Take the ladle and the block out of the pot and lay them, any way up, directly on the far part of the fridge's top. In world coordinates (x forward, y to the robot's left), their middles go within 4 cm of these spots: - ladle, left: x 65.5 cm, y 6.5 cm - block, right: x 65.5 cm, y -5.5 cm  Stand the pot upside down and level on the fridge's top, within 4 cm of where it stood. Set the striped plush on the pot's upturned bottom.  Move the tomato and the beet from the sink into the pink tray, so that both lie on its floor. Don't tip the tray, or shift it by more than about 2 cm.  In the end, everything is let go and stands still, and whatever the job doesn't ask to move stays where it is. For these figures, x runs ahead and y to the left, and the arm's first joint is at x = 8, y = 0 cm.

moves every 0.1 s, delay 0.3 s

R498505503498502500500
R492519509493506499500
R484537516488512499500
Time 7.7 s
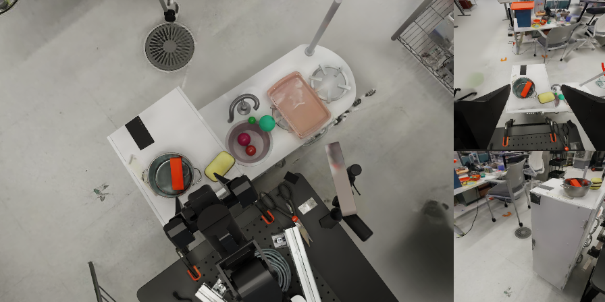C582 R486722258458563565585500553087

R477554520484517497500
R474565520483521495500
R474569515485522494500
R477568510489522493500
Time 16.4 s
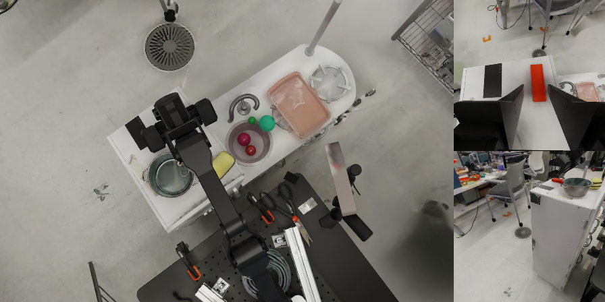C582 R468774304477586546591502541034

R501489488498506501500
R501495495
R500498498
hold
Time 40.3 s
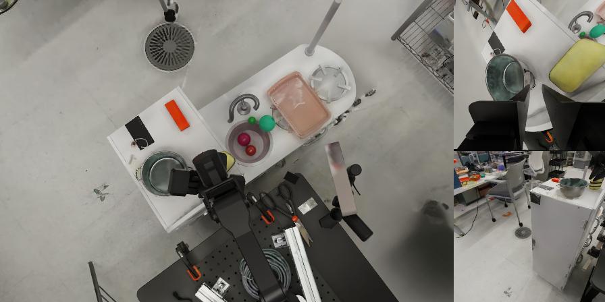C582 R482777268462587529591542495020

R496509503
R497507502
R499503501500500500495
R500502500500500499495
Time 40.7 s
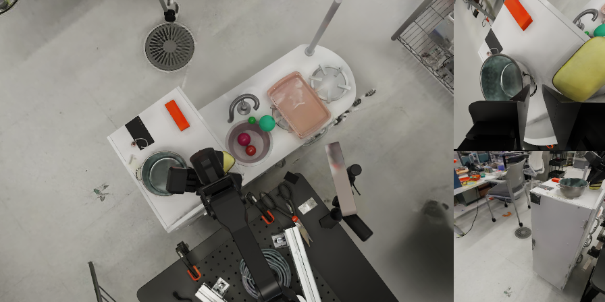C582 R481781269461587529591542496020

R500501500500500499494
R500500500500500500495
R500501500500500500495
R500501500500500500495
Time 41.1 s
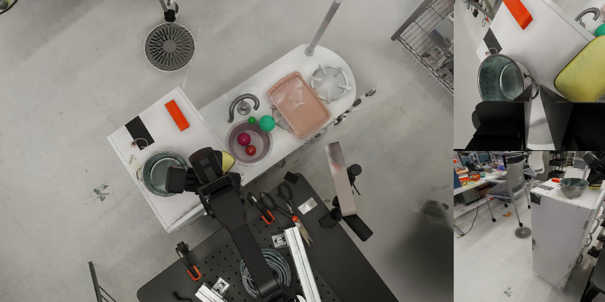C582 R480782269462588529591541496014

R500501499500500500495
R500501500500500500495
R500500500500500500507
hold
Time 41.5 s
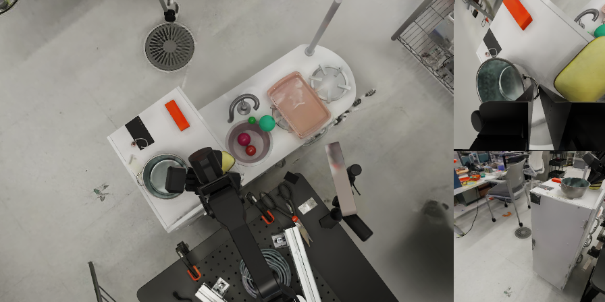C582 R480782269462587530591541496008

R499497501
R497494500
R494485500
R492479500
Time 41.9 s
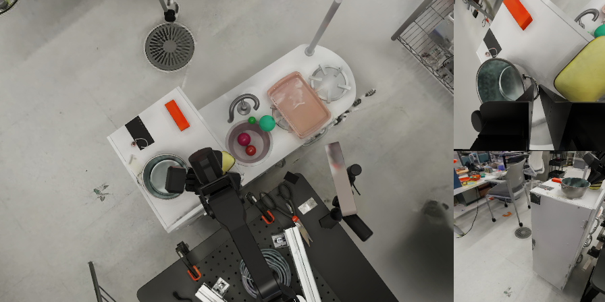C582 R480781269462587530591541496007

R488473500
R485471501
R481469501
R480472500
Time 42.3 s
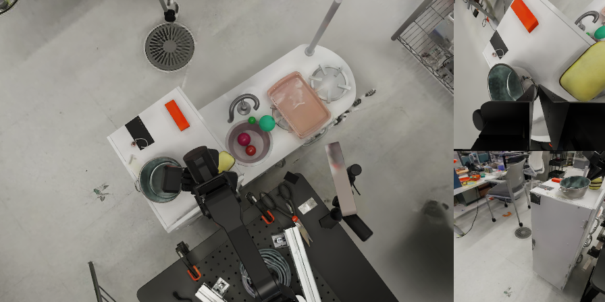C582 R478776269462588529591541496006

R480473501500500501507
R479473501
R481474501
R483477500500500500507
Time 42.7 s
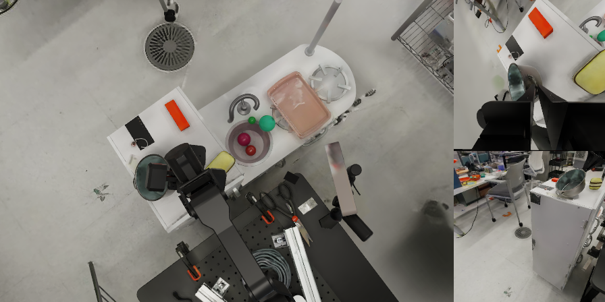C582 R469764270462588529591541496005

R489484500
R493490501
R497495501500500500507
R499497501
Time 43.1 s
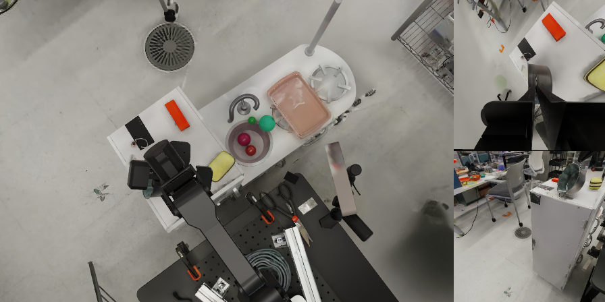C582 R462755270462588529591541496003

hold
R500498500
R499498500
R500498500
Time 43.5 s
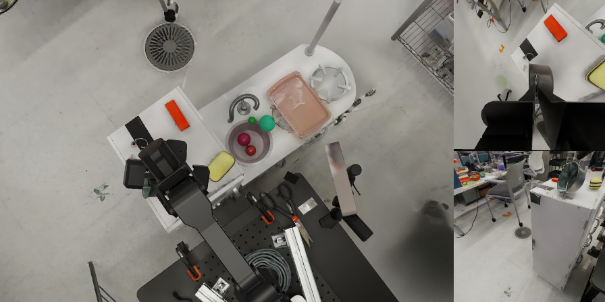C582 R462755270462588528591541495003

R499498500
hold
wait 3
R501500500501499499490
R501499500502498498497
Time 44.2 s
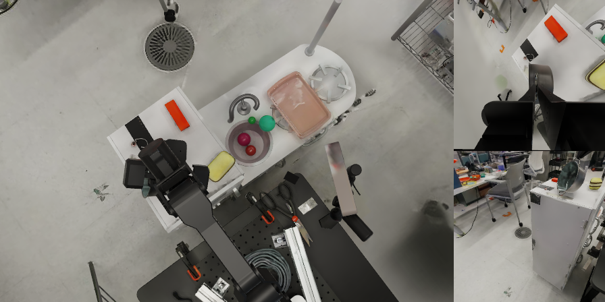C582 R462754270462588529591541496002

R501498501504494495498
R502496502506491493498
R503497503508488491498
R503496503509486490498
R503496502510486489498
R504496502510486488498
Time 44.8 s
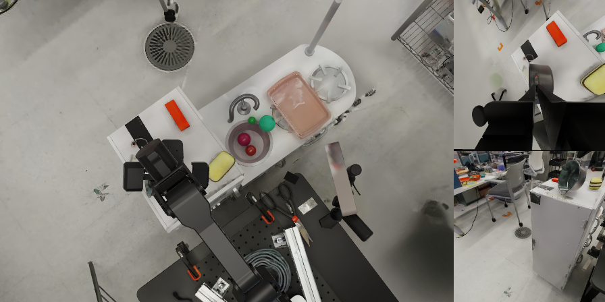C582 R462753271465589530594534506002

R503497503509486488498
R503497503509486489498
R503498502509486489498
R503499503509486488498
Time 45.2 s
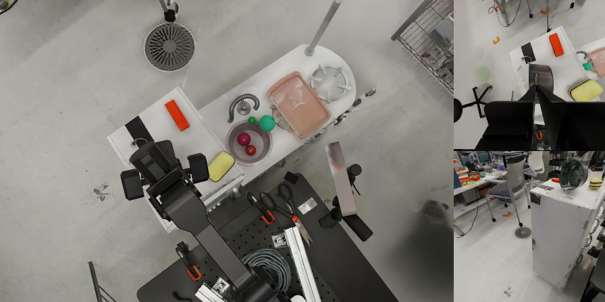C582 R463752272472589535594518529002

R503500503510485488498
R503500503510486489498
R504501503509486489498
R503501502509486489498
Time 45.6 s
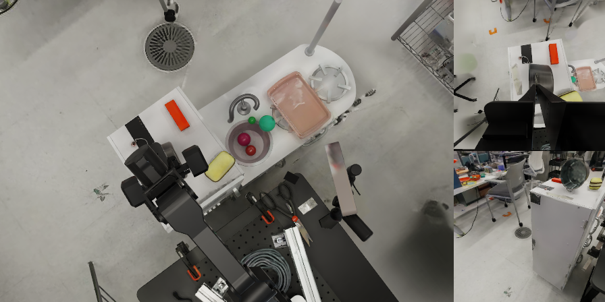C582 R465751273479588542586497551002

R503502502509486489498
R503505503509486488498
R503504504510486489498
R503505503510485489498
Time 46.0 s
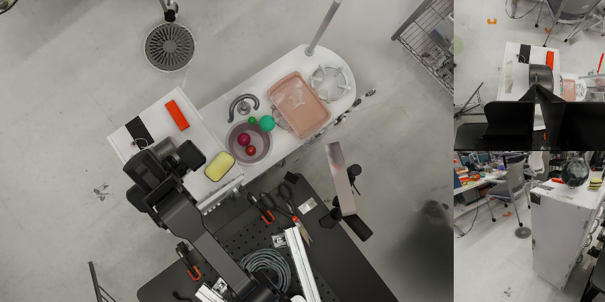C582 R466752274483586548573478565002

R503506502509485489498
R503507503509486488498
R503507503509487489498
R502506502509487490498
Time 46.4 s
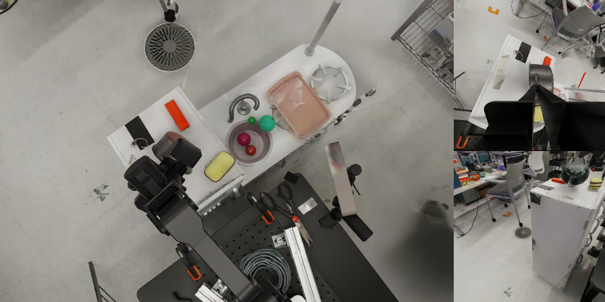C582 R467754275485582555556462573002

R501506500507490492498
R500505498505493494498
R498506494502497497498
R497507490
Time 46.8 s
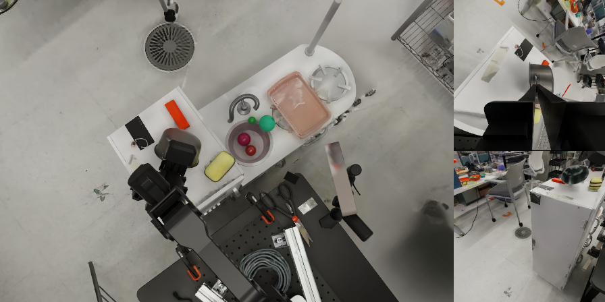C582 R468757275485577561533445577002

R495508488
R496508489499499500498
R496509489
R496509488498500500498
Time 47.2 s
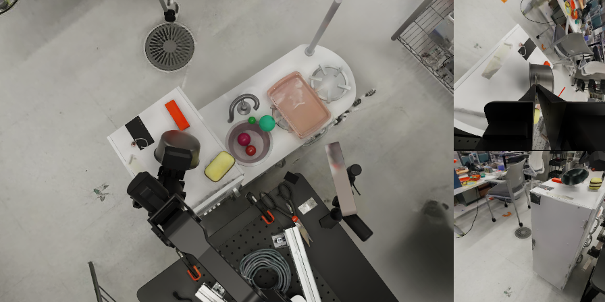C582 R467759273485577563530443577002

R496508491
R497507492
R496510490499500501498
R496511489498500501498
